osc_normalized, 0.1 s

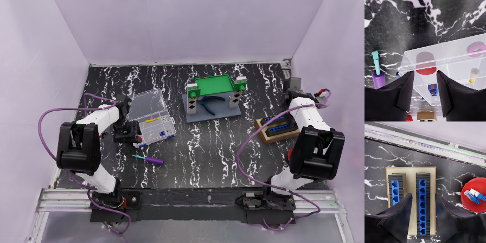R 304 -442 111, 16 -64 -75, -97 -25 1, 38. L 266 239 36, 1 -3 -100, 100 7 0, 36. Camera -186 13 939, 51 2 -86, 1 -100 -2

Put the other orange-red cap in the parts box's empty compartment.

[0.000, 0.000, 0.000, 0.000, 0.000, 0.000, 0.12, -0.069, -0.035, 0.025, 0.044, -0.006, -0.063, 0.04]
